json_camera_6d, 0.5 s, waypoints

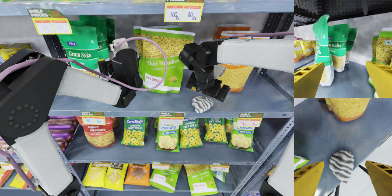R 244 -22 613, 40 37 84, 75 39 -53, 94. L -125 -157 596, -46 -61 64, 89 -33 32, 94. Camera 427, -1 -79 -62
{"right": {"position": [0.244, -0.022, 0.613], "rotation": [0.525, -0.842, 0.123, 0.751, 0.391, -0.531], "gripper": 0.094}, "left": {"position": [-0.125, -0.157, 0.596], "rotation": [-0.018, -0.717, -0.697, 0.886, -0.335, 0.322], "gripper": 0.094}}

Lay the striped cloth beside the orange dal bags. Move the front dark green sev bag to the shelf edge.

{"right": {"position": [0.245, -0.021, 0.613], "rotation": [0.524, -0.842, 0.126, 0.752, 0.388, -0.533], "gripper": 0.094}, "left": {"position": [-0.183, -0.167, 0.604], "rotation": [0.051, -0.686, -0.726, 0.775, -0.431, 0.462], "gripper": 0.094}}
